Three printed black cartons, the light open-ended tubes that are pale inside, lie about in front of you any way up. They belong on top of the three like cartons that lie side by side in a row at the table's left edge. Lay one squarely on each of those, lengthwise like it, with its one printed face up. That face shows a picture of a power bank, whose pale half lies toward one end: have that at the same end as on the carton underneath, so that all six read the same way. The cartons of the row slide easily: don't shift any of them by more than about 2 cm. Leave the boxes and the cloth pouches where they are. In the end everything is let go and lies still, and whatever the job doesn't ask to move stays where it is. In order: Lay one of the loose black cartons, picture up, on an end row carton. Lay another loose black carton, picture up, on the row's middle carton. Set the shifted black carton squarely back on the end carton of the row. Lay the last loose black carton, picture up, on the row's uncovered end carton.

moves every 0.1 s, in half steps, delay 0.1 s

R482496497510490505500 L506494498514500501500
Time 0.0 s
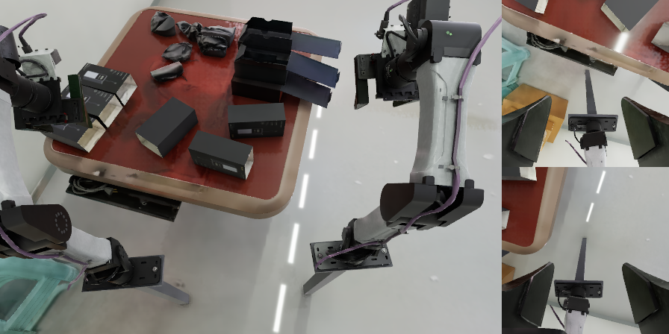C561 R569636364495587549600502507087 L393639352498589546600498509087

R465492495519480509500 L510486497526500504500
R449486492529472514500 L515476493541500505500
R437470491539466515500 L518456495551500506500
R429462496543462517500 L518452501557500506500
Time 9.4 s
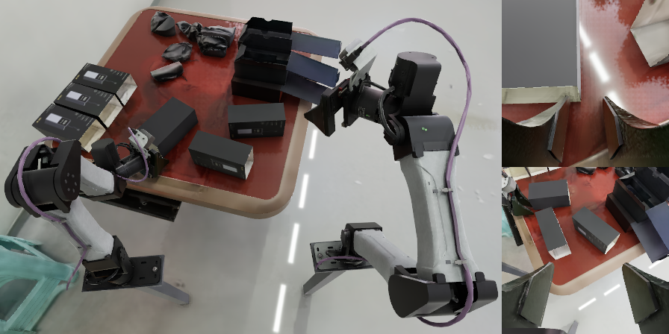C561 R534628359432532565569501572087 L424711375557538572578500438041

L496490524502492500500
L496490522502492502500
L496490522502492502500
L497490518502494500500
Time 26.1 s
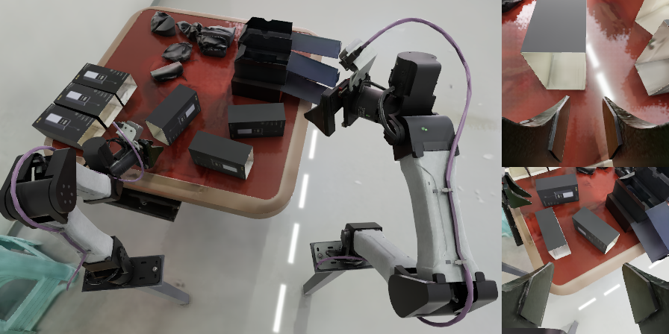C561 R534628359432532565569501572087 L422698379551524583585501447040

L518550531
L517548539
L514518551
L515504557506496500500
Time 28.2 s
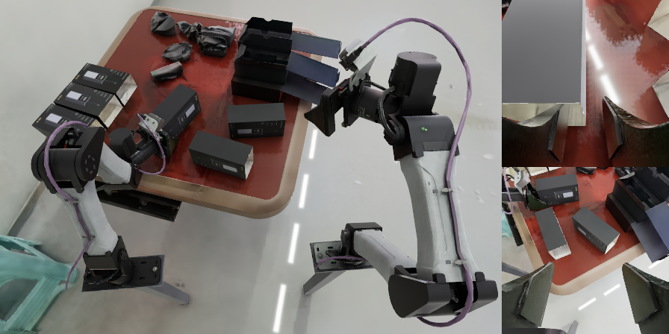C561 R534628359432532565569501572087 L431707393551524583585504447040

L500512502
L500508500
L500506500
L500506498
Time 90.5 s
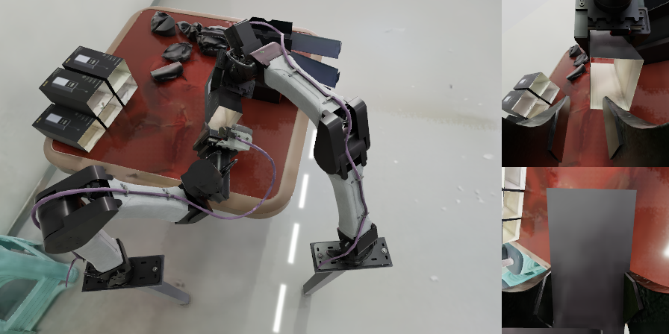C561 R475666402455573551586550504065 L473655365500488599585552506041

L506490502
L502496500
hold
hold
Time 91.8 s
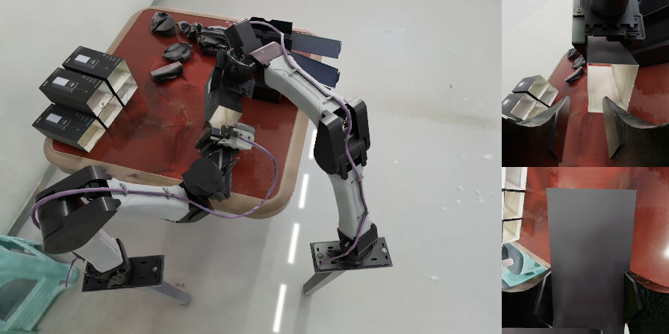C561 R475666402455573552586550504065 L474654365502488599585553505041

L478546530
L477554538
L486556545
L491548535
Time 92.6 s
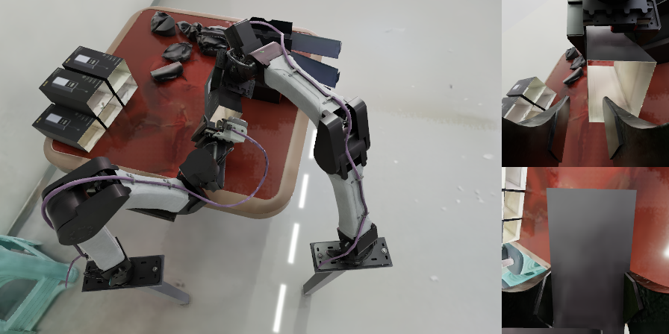C561 R475666402455573552586550504065 L470660374503488599584554504041

L503518532500502494500
L501520532500500494500
L500524530
L500526526
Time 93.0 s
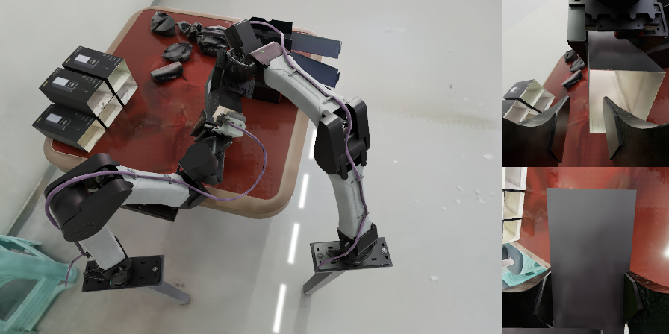C561 R475666402455573552586550504065 L470659378504487599585552503041

L498526526
L498524526
L498526524
L497528518
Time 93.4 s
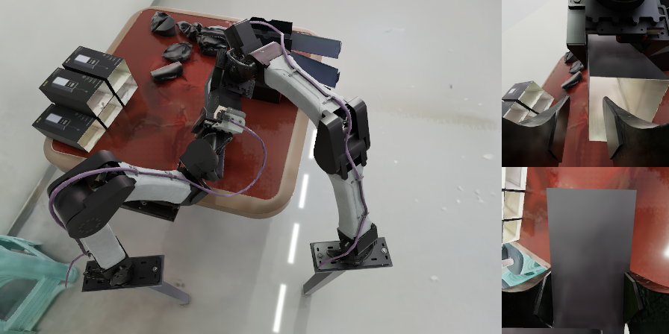C561 R475666402455573552586550504065 L470659381504486599586551504041

L499530514
L497530512
L497530512
L497530512
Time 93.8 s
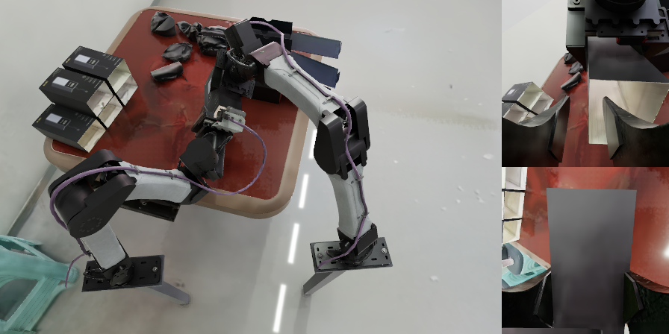C561 R475666402455573552586550504065 L470659381504486599586551503041

L497524510
L498512504
hold
hold
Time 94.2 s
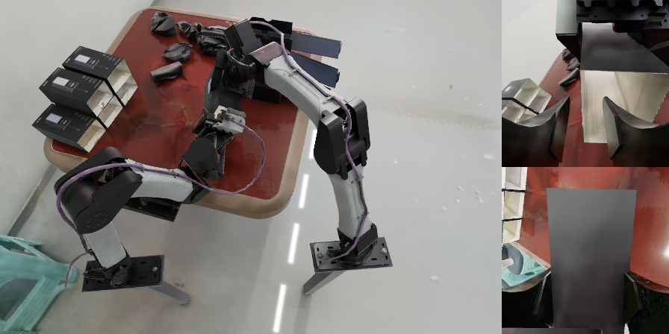C561 R475666402455573552586550504065 L470663382503489599586552503041

hold
L500498500500500498460
L500498500500500500460
L500498500500500500480
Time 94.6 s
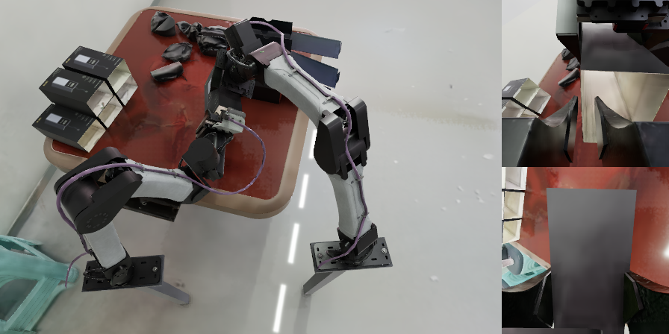C561 R476666402455573552587550504065 L470663383503489599586551503011

hold
hold
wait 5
R498498498498500500522
R498498498498500500522
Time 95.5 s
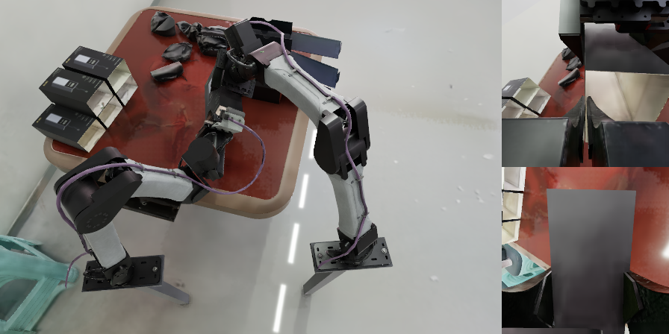C561 R476666402456573552587549504069 L470663383503489599586551503002

R498498496498500500514
R500508494
R500512494
R500510494
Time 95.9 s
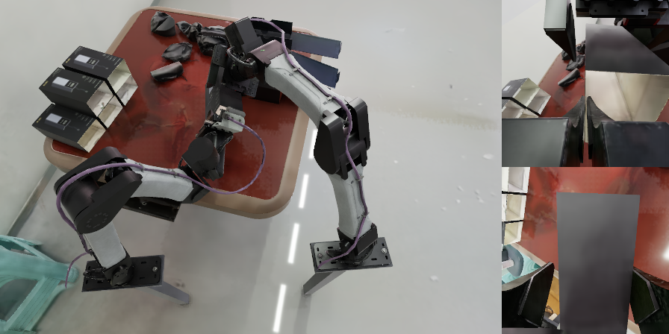C561 R476665403455572553586550505087 L470663383503489599586551503002

R502510494
R500510496
R506496498
R512484501
R520468504
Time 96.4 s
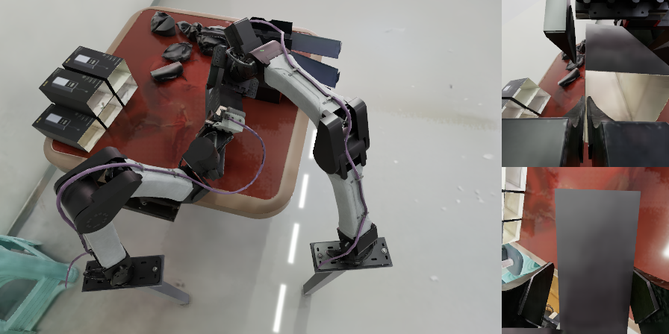C561 R476665402456573552587550504087 L470663383503489599586551503002

R527456508
R531446512
R533440513
R537438515506498504500
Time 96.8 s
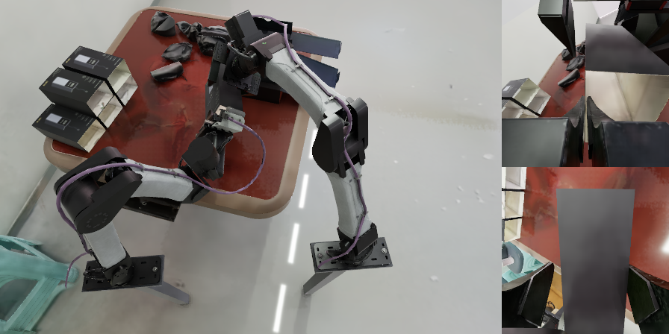C561 R478661402457575550587549502087 L470663383503488599586550503002

R537438515506498502500
R537436513 L472498500500496506500
R537436513 L448490502501490512500
R544458501506492496500 L420482504501484516500
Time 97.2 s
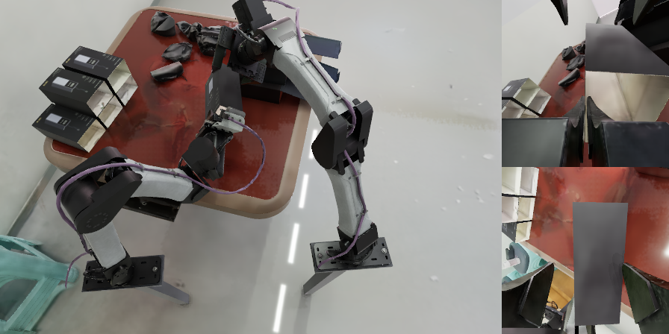C561 R481650404454571553585552504087 L469663383503489599585552503002

R552482492507488489500 L404472508503480518500
R553494484509484485500 L402470510504478520500
R556470475519482486500 L406474509504478522500
R560432471531478491500 L408478509500478524500
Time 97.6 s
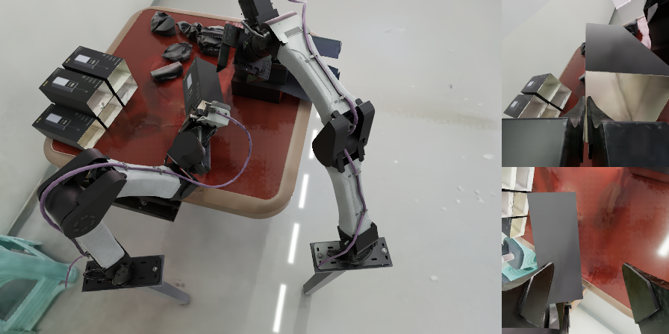C561 R485652403455575549588548508087 L455660385493488599580559513002

R562408473540478497500 L408480507500478524500
R563402479546478498500 L406476507500478524499
R561414481546478498500 L406478505498476526499
R559428481544478497500 L410480505498478526499
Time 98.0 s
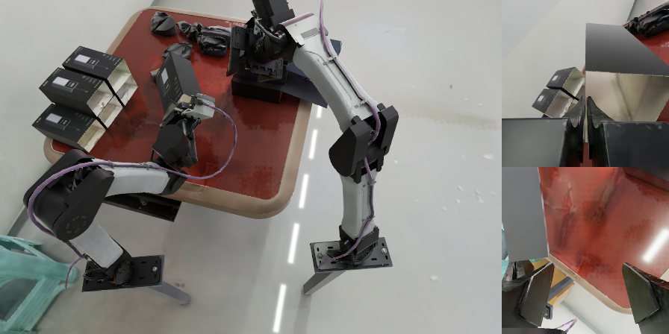C561 R492645397453571552588543521087 L440657388482487598570568522002

R556434477544478497500 L412480503496478526499
R558432473546478496500 L410480501494478525499
R556432471546478496500 L414480501494478525499
R558430467548478498500 L412480499494478525499
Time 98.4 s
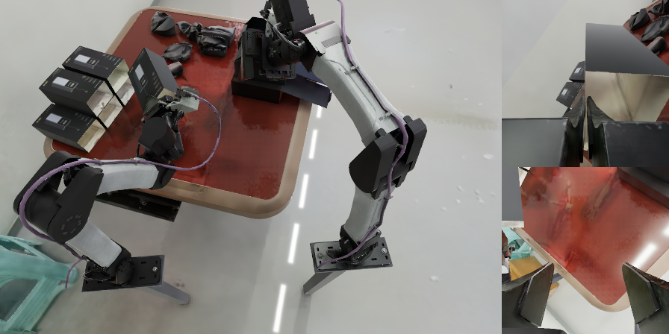C561 R500641392449566555586537535087 L426654390471487595558577528002

R557434463548478498500 L412482499492476525499
R555442464546480496500 L418484499492478523499
R555444462548480498500 L417480497490478523499
R555448458548480498500 L415476497490478523499
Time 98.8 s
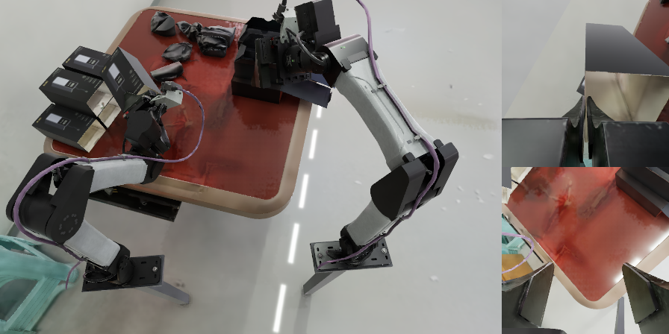C561 R508636384445559559582529548087 L412653390460488591544584530002

R553454458546482498500 L419474496492478521499
R554452454548482498500 L419472496492478521499
R558456449550480498500 L417470497492478521499
R556462451546482498500 L426466498493480519499
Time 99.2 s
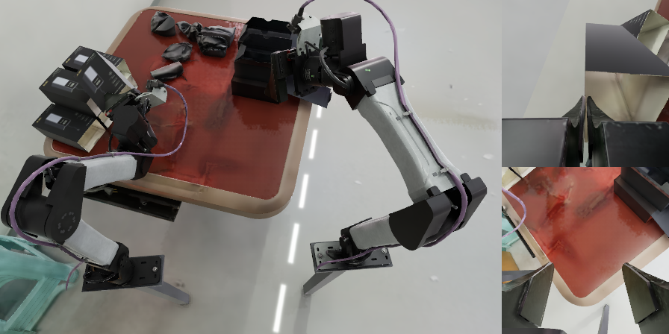C561 R515634376440551562578520559087 L398653390451491586531591527002

R556462447546482500500 L423466496493478519499
R556466445544482501500 L425468494491478519499
R558472443540482499500 L425472494491478517499
R552472442534484499500 L421478492487476517499
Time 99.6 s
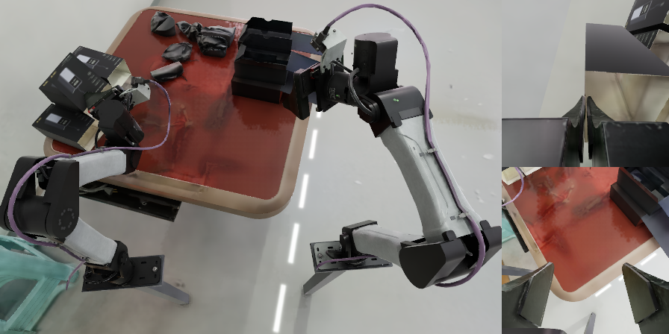C561 R525632367436541565574512566087 L385651389441492580519595524002

R545474438528486498500 L417484493483476517499
R536486443520488498500 L427490494485478515499
R521498458514490497500 L427504494481478514499
R508506471508492497500 L425518496479478514499
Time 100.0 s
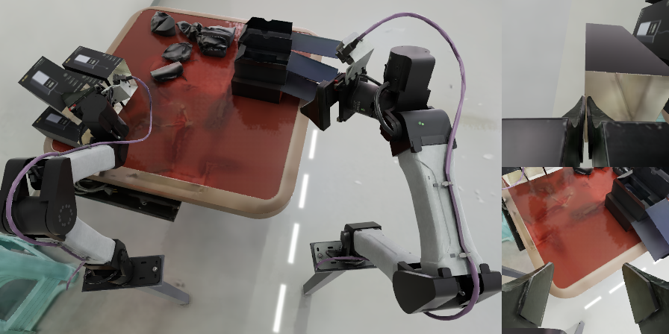C561 R532627360433533567572505569087 L372649387432493573509598518002

R503510484504494496500 L430526498479478512499
R505508488504498496500 L434542503479480510499
R507506489506498498500 L444548506483484509499
R507504491506500498500 L450548508487484507499
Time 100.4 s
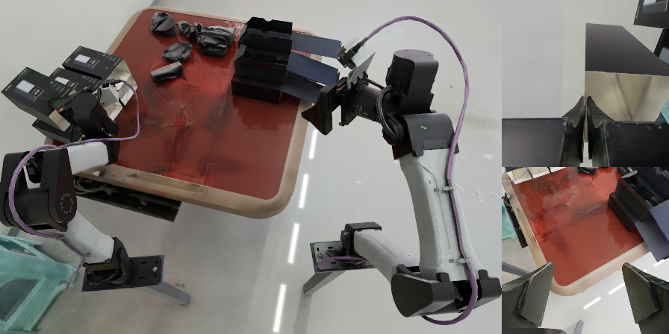C561 R532628359432533565570505571087 L362654386425498566503600506002

R507500493506500498500 L458536505493486507499
R504496496506500498500 L471520508502490506499
R504496498 L479508510510494505499
L485506509512494505499
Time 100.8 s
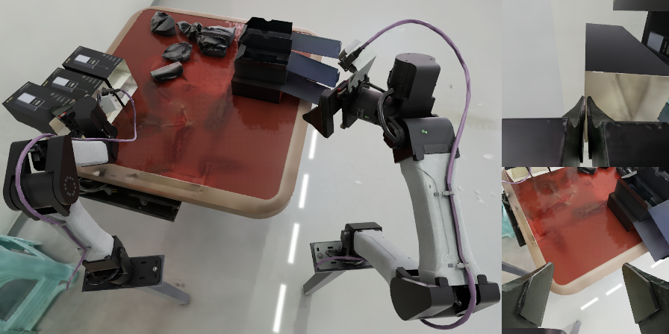C561 R533628358432532565570502572087 L356664386422504562501600495002

L487504507512494503499
L487500507512496503499
L487498507514494503499
L487500507512494503499
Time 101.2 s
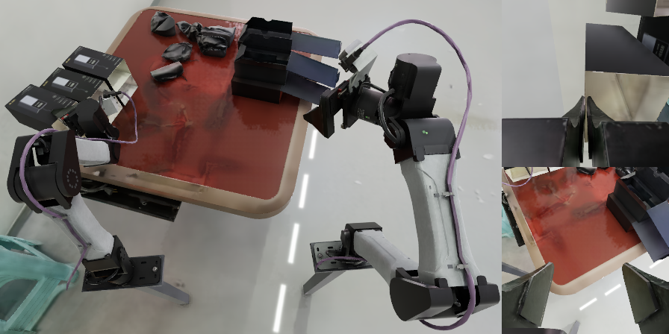C561 R533628358432532566570501572087 L355667387421504562500600494002

L487502507512496503499
L486500503512496503499
L488494501512496503499
L490492501512496503499
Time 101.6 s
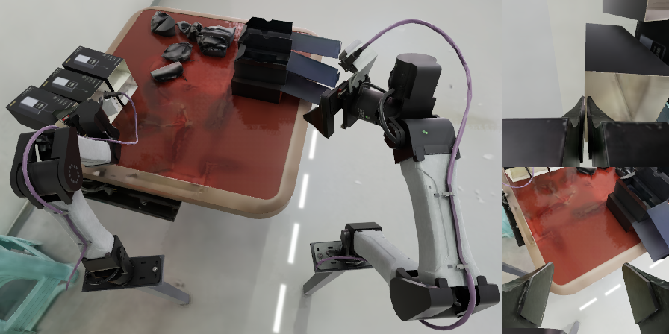C561 R533628358432532566570501572087 L354669388421503561500600495002

L492490503510496503499
L494492502510496503499
L492492503510496503499
L492490503510496503499
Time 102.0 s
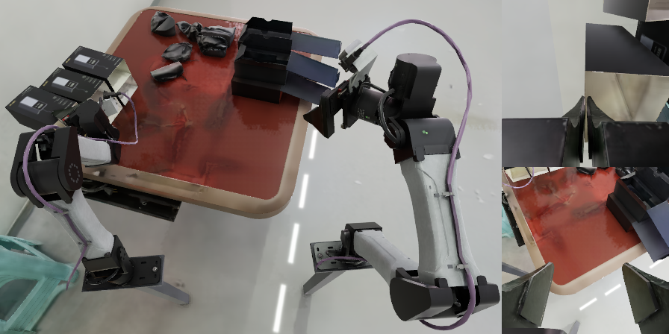C561 R533628358432532566570501572087 L354669388421502561500600496002

L494490500508496501499
L496490496508498501499
L496492496
L498496498
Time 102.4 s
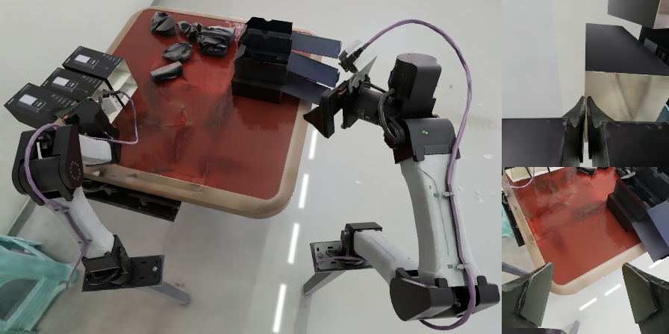C561 R533628358432532566570502572087 L354668389421499561499600499002

hold
L502504500
L502506500
L502506500
L502504500
L502504500
L500504500
L500504500
hold
L505522508498498500499
L505536514500496498499
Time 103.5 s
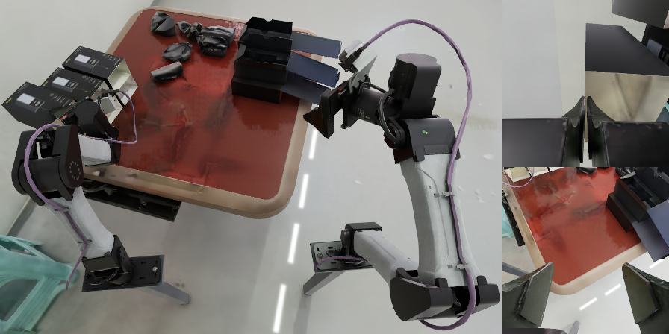C561 R533628358432532566570502572087 L353668389420498561499600501002

L505538516
L505524514504494500499
L509506513510496501499
L509500515510496501499
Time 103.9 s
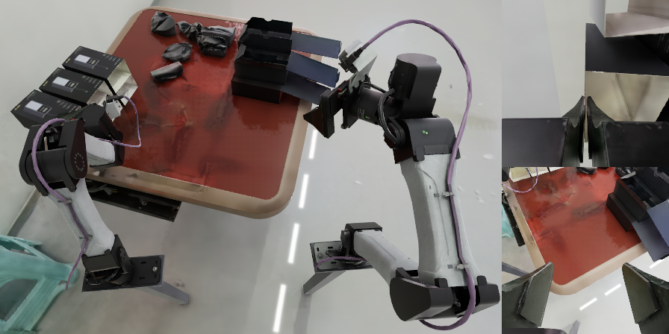C561 R533628358432532566570502572087 L353676391420502560499600496002

L509502511510496501499
L507498507508496499499
L506498506508496499499
L507500507506498500499
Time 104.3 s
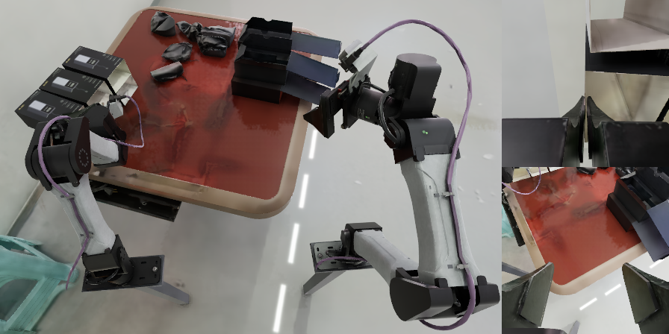C561 R533628358432532566570502572087 L354678392419501559499600497002

L507502507506498500499
L506504506
L506504504
L506504504
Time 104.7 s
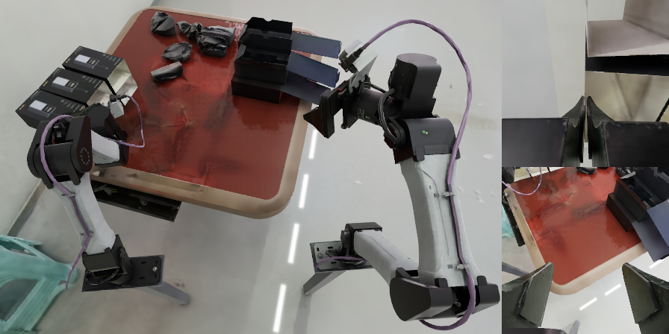C561 R533628358432532566570502572087 L354679393419500559499600499002

L506502504
L506502504
L506500504
L506500504
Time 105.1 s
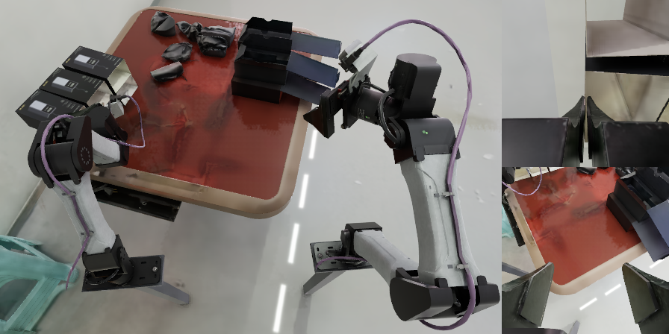C561 R533628358432532566570502572087 L354679393419499559499600500002

L506502504
L506502502
hold
hold
hold
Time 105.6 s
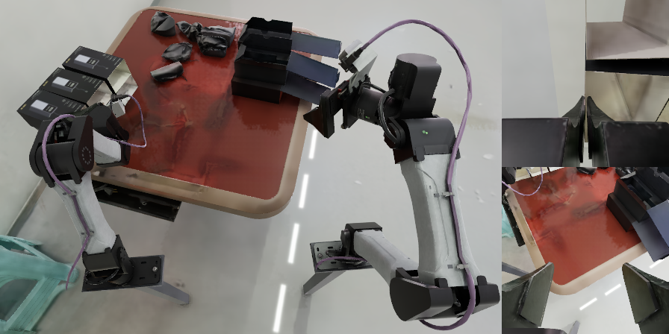C561 R533628358432532566570502572087 L355679394419499559499600500002

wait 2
L498500500500500500540
L498500500500500500540
L500500500500500500540
L500500500500500500517
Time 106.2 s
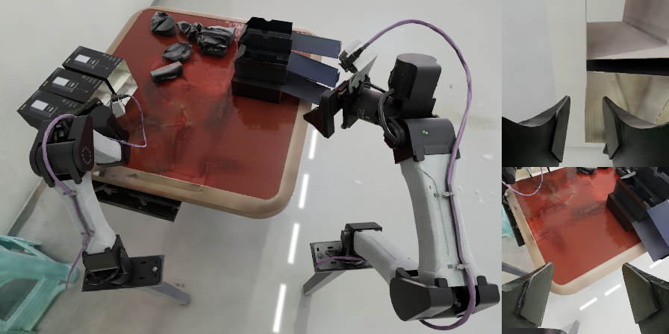C561 R533628358432532566570502572087 L355679393419499559499600500043

L500500500500500500511
hold
hold
hold
